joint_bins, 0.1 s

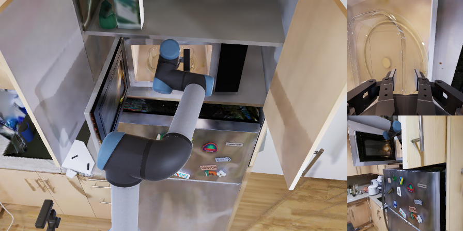R joints -193 -70 79 -130 -83 78, 766 -5 354, 54 1 -84, -84 -2 -54, 32. Camera -326 -48 1336, 64 2 -77, 3 -100 0

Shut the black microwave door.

127 119 136 130 128 127 94
